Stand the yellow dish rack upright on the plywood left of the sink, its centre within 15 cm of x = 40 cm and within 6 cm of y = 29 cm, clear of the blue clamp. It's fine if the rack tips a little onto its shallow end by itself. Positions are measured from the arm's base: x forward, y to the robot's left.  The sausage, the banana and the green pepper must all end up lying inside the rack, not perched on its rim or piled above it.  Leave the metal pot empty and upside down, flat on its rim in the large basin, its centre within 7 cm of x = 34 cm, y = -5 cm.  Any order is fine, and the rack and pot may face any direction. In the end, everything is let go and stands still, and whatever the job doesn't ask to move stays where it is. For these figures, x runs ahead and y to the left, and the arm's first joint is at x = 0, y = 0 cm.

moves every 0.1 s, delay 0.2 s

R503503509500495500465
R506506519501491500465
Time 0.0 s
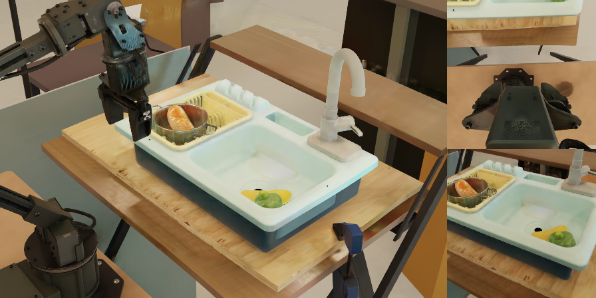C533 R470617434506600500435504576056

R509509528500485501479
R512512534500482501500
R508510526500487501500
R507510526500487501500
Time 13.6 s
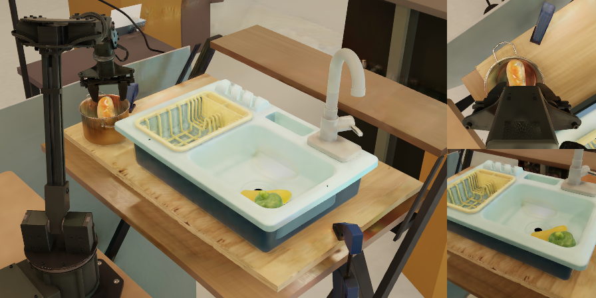C533 R447653522497597526401501484042

hold
R495507498499494500500
R490512497499490500500
R492521500499493500500
R494528504499496499500
R497524504
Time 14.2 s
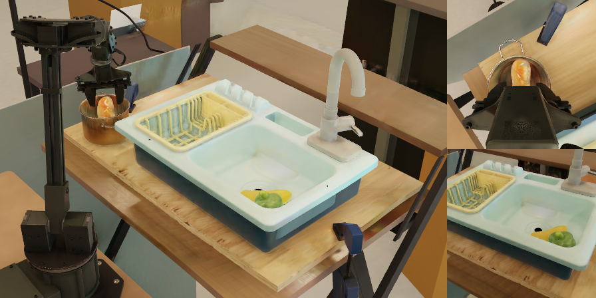C533 R445656522495596526403501476042

R498517502
R499508501
R500504501
R500503501500500500460
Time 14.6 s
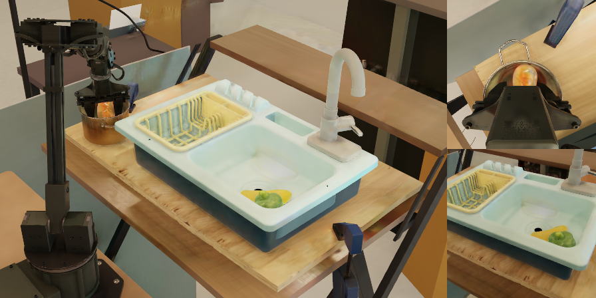C533 R444664524494597525403501474042

R499502500500500500460
R500501500500500500468
R500501500500499500469
R500501500500500500469
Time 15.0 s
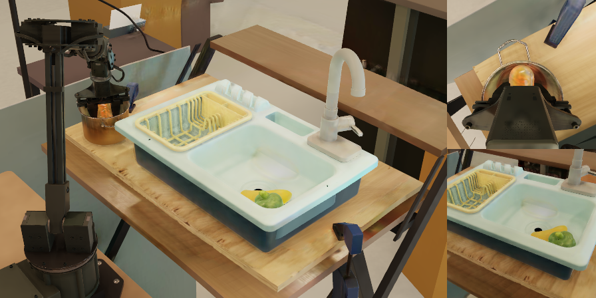C533 R444664524494597525403501474032

R500494501
R500486502498500499490
R500469503495501499490
R500456504493503498490
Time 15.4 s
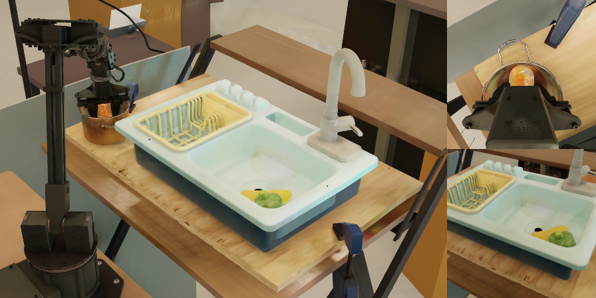C533 R444664524494597524404501474031

R501454505493505497490
R500458502491506496490
R501470501493505497490
R501481502496504498490
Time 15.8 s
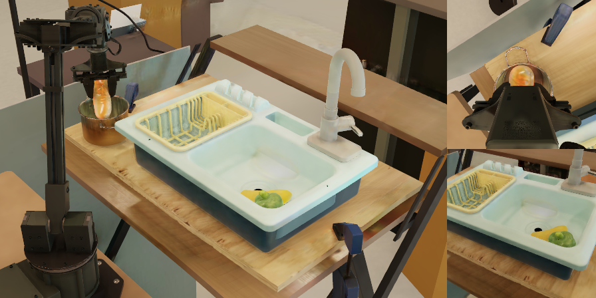C533 R443650524496599512402498479031

R502493500497502498490
R502497500
R502497499
R502497499
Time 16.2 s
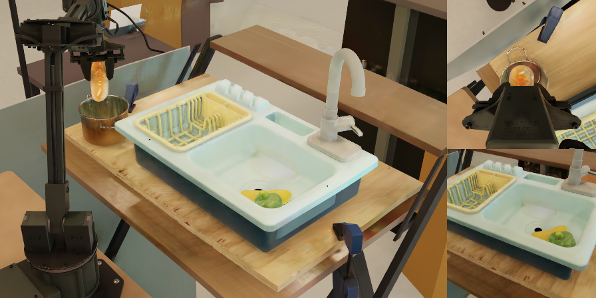C533 R443644525497600508401498483031

R502497499
R501498499
R501498500
hold
